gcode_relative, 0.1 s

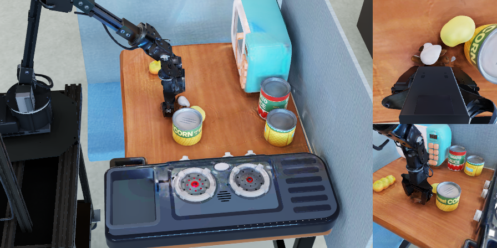R 312 -2 22, 5 1 -100, -14 -99 -2, 48. Camera 193 -931 1022, 11 65 -75, 99 -16 1

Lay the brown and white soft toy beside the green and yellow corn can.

G91 G1 X-0.2 Y-0.3 Z-3.4
